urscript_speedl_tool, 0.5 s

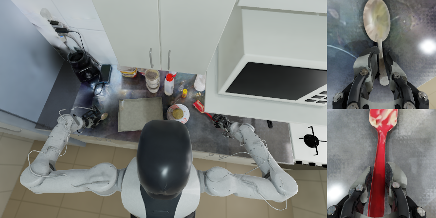R 355 1101 346, -49 68 55, 70 -8 71, 24. L -485 1106 330, 32 89 32, 67 2 -74, 10. Camera 1126, -1 93 36, 100 1 0

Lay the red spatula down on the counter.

speedl(in_tool([0.000, 0.000, 0.000, -0.01, 0.01, 0.00]), a=5) # right
rq_move(170) # right
speedl(in_tool([0.000, 0.000, -0.001, 0.01, 0.00, -0.01]), a=5) # left
rq_move(171) # left
